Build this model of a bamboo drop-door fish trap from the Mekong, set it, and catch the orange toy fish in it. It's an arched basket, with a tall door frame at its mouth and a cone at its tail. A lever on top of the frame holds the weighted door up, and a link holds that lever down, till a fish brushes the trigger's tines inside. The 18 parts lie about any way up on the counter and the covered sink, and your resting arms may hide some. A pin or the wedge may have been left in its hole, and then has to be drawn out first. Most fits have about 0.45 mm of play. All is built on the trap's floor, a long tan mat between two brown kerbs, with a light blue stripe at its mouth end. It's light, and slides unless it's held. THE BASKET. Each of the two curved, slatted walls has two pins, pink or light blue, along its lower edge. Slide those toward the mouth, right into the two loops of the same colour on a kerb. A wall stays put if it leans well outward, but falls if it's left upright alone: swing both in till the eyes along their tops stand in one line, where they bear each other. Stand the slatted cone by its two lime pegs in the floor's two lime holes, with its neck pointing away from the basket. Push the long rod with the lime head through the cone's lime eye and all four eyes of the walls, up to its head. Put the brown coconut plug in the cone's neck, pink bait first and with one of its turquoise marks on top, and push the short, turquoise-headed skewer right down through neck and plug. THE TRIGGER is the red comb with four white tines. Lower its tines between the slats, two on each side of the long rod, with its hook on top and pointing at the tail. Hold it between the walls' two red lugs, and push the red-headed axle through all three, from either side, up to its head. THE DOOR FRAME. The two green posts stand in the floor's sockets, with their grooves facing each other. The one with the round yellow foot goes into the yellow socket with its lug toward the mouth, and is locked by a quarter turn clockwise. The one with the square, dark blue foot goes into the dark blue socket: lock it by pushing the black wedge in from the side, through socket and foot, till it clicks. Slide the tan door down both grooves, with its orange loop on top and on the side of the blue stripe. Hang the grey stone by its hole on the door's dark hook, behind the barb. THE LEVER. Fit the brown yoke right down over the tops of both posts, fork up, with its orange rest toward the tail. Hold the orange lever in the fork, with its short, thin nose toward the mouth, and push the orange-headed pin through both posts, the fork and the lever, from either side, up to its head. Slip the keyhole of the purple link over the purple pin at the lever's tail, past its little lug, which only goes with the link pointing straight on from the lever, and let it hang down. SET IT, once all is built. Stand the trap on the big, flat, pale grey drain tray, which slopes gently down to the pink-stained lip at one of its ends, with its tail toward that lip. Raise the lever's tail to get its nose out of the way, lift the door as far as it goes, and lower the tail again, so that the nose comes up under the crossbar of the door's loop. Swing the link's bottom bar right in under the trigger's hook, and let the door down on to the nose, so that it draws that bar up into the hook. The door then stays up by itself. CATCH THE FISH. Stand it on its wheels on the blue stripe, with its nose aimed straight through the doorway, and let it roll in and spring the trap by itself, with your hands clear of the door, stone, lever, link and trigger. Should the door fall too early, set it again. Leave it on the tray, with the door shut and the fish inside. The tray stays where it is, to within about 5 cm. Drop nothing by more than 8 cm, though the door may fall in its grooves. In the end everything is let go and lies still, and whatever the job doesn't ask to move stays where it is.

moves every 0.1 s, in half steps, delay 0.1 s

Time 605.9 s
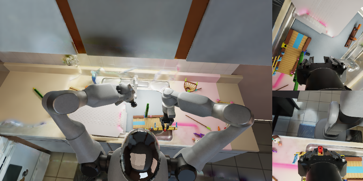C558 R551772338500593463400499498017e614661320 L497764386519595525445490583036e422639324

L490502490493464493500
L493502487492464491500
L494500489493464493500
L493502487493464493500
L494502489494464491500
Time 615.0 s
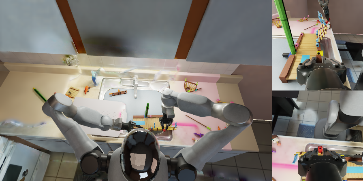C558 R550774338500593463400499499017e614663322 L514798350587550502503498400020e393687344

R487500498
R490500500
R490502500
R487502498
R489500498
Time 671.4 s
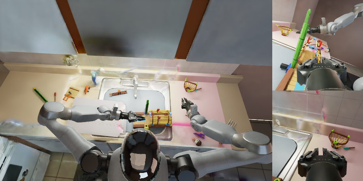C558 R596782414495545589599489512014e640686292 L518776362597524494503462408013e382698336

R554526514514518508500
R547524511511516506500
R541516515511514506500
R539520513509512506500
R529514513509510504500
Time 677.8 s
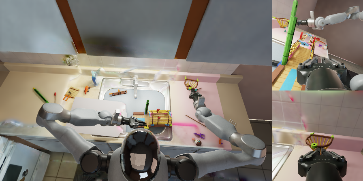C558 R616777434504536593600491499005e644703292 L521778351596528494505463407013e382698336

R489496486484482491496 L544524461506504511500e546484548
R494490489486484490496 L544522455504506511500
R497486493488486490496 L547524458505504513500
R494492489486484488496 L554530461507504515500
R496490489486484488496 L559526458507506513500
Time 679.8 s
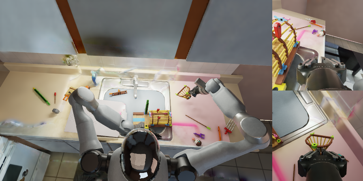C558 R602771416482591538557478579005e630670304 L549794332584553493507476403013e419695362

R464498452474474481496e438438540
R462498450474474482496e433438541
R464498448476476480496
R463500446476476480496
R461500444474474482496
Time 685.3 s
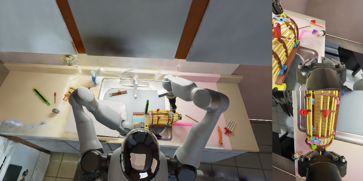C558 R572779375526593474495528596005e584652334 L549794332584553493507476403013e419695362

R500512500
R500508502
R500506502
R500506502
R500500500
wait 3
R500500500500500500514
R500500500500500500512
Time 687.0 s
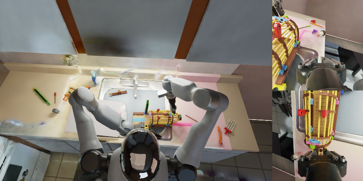C558 R572780375526593474495528596015e584652335 L549794332584553493507476403013e419695362

R500462512502502502500
R509460515507506503500
R535474503509512506500
R556486495512518510500
R568502485512520512500
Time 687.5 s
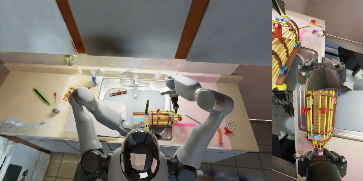C558 R576774375522594475500525597016e588649329 L549794332584553493507476403013e419695362

R570510483512518510500e555490447
R569516479510518510500e548492450
R569514479510518510515
R570516481512520510515
R570516481512518510511
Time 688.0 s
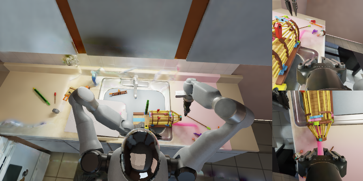C558 R593777370510598482513517598024e603649317 L549794332584553493507476403013e419695362

R542508488507510507500
R543510490507512507500
R555512490512514508500
R572518480512520510500
R543508490507512507500e526508465
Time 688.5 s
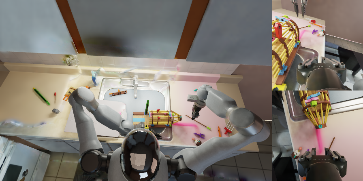C558 R606781366501599489525511596031e615652305 L549794332584553493507476403013e419695362

R545510489507512507500e522508467
R559510491512514508500
R574516484512520510500
R548508493507512505500
R548508493507512505500
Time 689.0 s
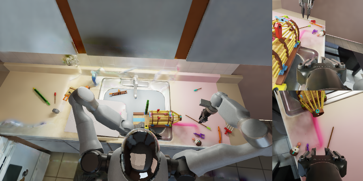C558 R619785362493600496535507593031e624656294 L549794332584553493507476403013e419695362

R559510491512514508500
R576518483512520510500
R547510491509512504500
R546508493509512504500
R548508493509512506500
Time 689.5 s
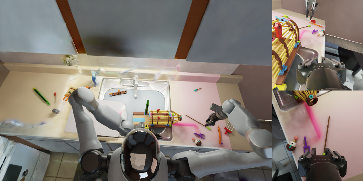C558 R631788358487599504545503589031e630661285 L549794332584553493507476403013e419695362

R555512490507514507500
R546508493507512505500
R530502498505508503500
R524502499504506501500
R522502500504504501500
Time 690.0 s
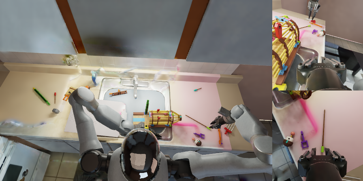C558 R640790356483598509552501585031e633665279 L549794332584553493507476403013e419695362

R524504497505506503500
R520502500505506503500
R518500501
R516500501504504501500
R518500501
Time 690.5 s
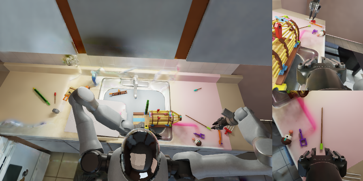C558 R644791355481597513555500583031e634667277 L549794332584553493507476403013e419695362

R518502501e502502500
R513500502
R508500500
R507498503
R507498503
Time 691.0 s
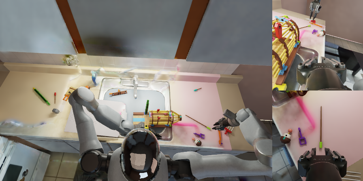C558 R645792354480597514556500583031e634667277 L549794332584553493507476403013e419695362

R507498503
R505498503
hold
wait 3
R496520503500502502500
R495540505
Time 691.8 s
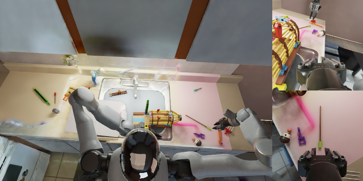C558 R646792355481597514556499583031e634668277 L549794332584553493507476403013e419695362

R490552502
R490544502
R491536504
R494524503
R494520501
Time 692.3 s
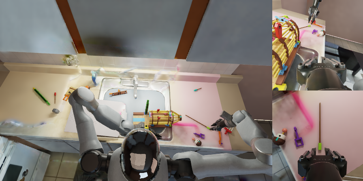C558 R645801356480597514557499582031e637673279 L549794332584553493507476403013e419695362

R496518503
R496518501
R496518501
R496512501
R496512499
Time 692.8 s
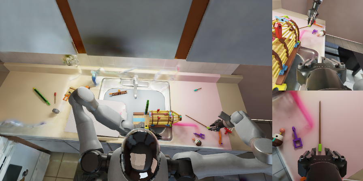C558 R644805357480597514557499582031e638676280 L549794332584553493507476403013e419695362

R496512501
R496514499
R498508500
R500504500
R500502500500500500469
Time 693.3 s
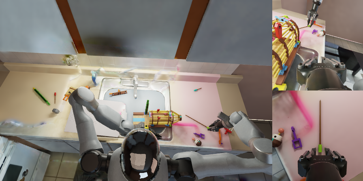C558 R644807357480597515557499582031e639677280 L549794332584553493507476403013e419695362

R498504498500500500470
R498504498500500500480
R498502498500500500489
R498502498500500500489
R498502498500500500489
R498502498
R498502498
R498502498
R498502498
R498502498
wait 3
R498486498 L481480508500502498524
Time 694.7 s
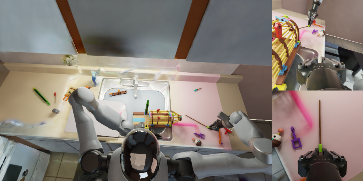C558 R644807357480597515557499582012e638676280 L549794332584553493507476403013e417694361

R498472498 L463460517500504498524
R496444503500498500490 L445440531500504500518
R493426507500494500490 L437428532500506500505
R483412517502486500490 L430418538500506500500
R474406523502478500490 L426418539498506500500e422432411
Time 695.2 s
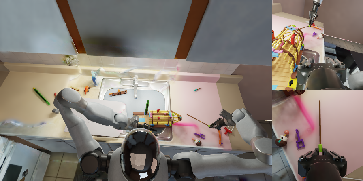C558 R642796357479597513555500584012e636671279 L537781338584553488502476403037e403684350

R462410534502470500490 L429418544500508500500e437440412
R455418541502464500490 L428422550502510502500
R458444538502464500490 L441436556505512503500
R463464531502470500490 L454452556509514502500
R466474525500474500490 L459462553509512504500
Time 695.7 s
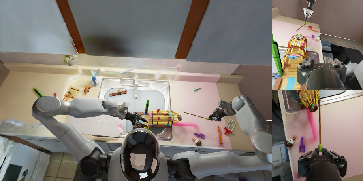C558 R632778365476597508530499595012e631663283 L521763347581554479491476403037e389671332

R468482526500474500490 L460464558509514506500
R471492528500474498490 L463464562512520508500e527466501
R470498524500476498490e486490543 L466468566512520508500e534464508
R473498519500478500490 L466468566514520508500
R479498518500482500490 L464470566514520508500
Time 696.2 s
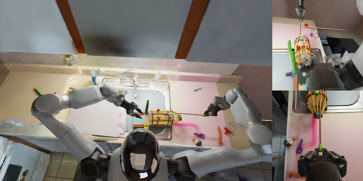C558 R624775370475597503508499600012e629662291 L511755359573561470476483405037e393665331

R483500516500484500490 L468466565514520508500
R490498510500490500490 L468470567514522510500
R496498503 L468472569514524512500
L478478557512518508500
Re491490508 L498496553514520510500
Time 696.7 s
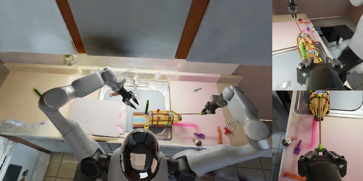C558 R621775373474597501499499600012e628662295 L503748374561571463457490410037e404661337

Re491490508 L512514551517528513500e581482540
L534530540519526513500e591482540
L543544533519520513500
L542546516512516512500
L540540509510514508500
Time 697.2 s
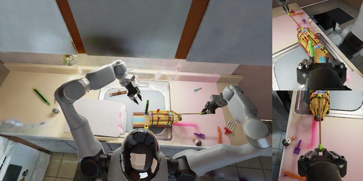C558 R621774373474597501499499600012e627661295 L509754383545582463441496420037e421658345

L532534508509510504500
L527530503507508505500
L521524502505506503500
L516518501503506504500
L510516500
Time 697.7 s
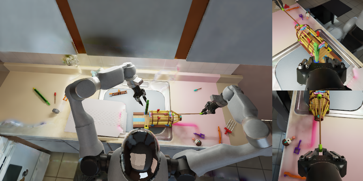C558 R621774373474597501499499600012e627660295 L516762384538586465434498424037e431659349

L510514498
L508514499502502500500
L506512499
L507512495e494516509
L507512495500502502500e492518512
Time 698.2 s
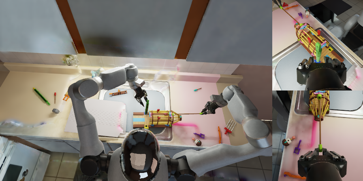C558 R621774373474597501499499600012e627660296 L518765384537587466433499426037e433660351

Re493494505 L507510495
Re493494505 L504504497
hold
hold
hold
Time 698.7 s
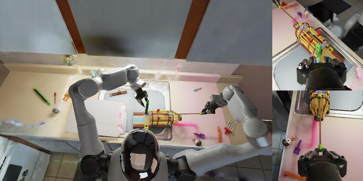C558 R621774373474597501499499600012e626660296 L519766384536587466433498426037e433662352

L504508497
L507514495
L506516491
L503510493
L503508495500502500500e491514508
L505510495e492518510
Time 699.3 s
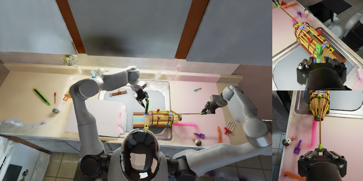C558 R621774373474597501499499600012e626660296 L520769383535587466432499426037e433663353

L507512493
L505512493
L501506496
hold
L500500498500502500463
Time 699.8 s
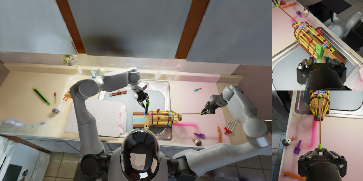C558 R621774373474597501499499600012e626660296 L521771382536587466432499426037e432665354

L500500498500502500463
L500500498500502500474
L500500500500500500482
L500500500500500500482
L500500500500500500482
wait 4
R501500496
R500502492500502500490
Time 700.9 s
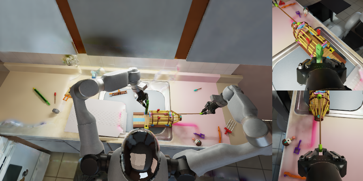C558 R621775373474597501499499600013e626660296 L521771382535587465432499427019e432665354

R500500492
R500500492500504502490
R495500495
R489500496
R488498500
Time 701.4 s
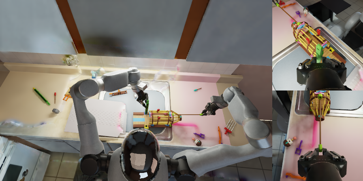C558 R621775371474596501501499600013e626659295 L521771382535587465432499427019e432665354

R488498500
R488498502
R490496502
R490496502
R488496502
